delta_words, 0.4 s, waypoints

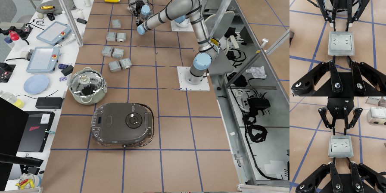R -4 1005 1511, 9 87 -49, -98 0 -17, 43. L 18 1008 1401, -8 87 49, 98 0 18, 44. Camera 1033, 4 87 48, 100 -5 0

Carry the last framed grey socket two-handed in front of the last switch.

R left 28 up 31 near 4 tipaway 0 open 1 L left 29 up 34 away 1 tipaway 0 close 1
